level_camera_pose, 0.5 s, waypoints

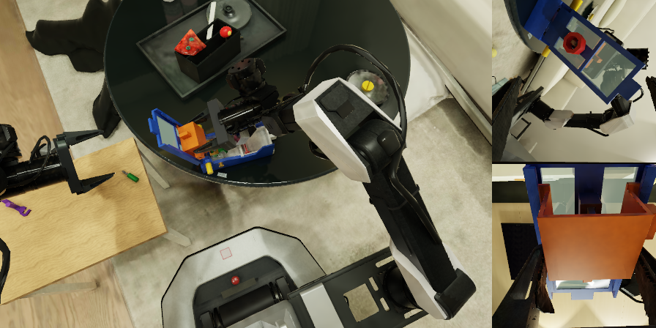R -116 606 285, -91 33 -26, 28 0 -96, 60. L -298 585 230, 81 38 45, 4 -79 61, 100. Camera 742, 0 94 34, 100 0 0
R471651321409533474528500404060 L426646308581538545504421561100

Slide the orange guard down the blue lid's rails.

R471652321409534474527500404047 L447657314579545543474461589052
